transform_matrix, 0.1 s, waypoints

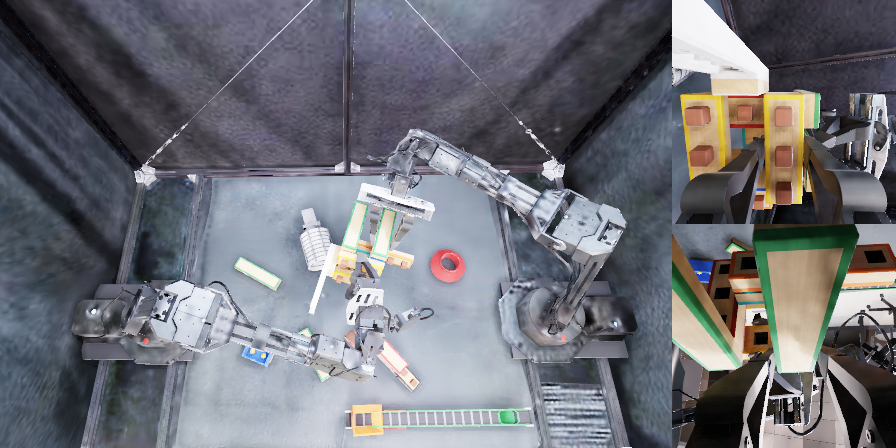R 117 -65 252, -67 26 -69, -28 -96 -9, 31. L 80 -17 232, 97 -3 -25, 25 -16 96, 31. Camera -188 18 1056, 40 2 -92, 0 -100 -2
right matrix: 0.685 -0.277 -0.673 0.117 -0.129 -0.956 0.263 -0.065 -0.717 -0.093 -0.691 0.252; gripper: 0.031
left matrix: 0.065 0.247 0.967 0.080 0.987 -0.161 -0.026 -0.017 0.149 0.956 -0.254 0.232; gripper: 0.031

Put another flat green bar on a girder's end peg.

right matrix: 0.691 -0.276 -0.669 0.114 -0.128 -0.956 0.262 -0.065 -0.712 -0.096 -0.696 0.239; gripper: 0.000
left matrix: 0.061 0.242 0.968 0.080 0.987 -0.161 -0.022 -0.017 0.151 0.957 -0.249 0.231; gripper: 0.000
